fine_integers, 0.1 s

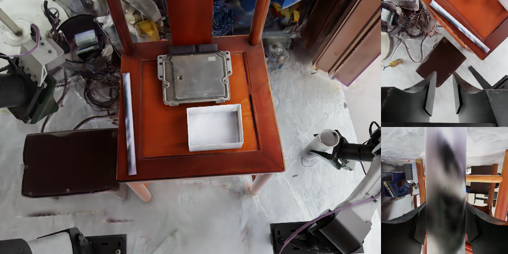R 308 -440 129, 32 70 -63, -91 41 0, 58. L 302 287 656, 40 -42 -81, -75 -66 -3, 30. Camera 13 3 1274, 32 0 -95, -7 -100 -2
30788,-44025,12894,-12603,19563,5952,5848,30186,28670,65573,25362,-11700,8382,2952

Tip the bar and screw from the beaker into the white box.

30672,-44145,15395,-12730,19647,5912,1758,28895,32137,68420,24047,-10227,10852,3046
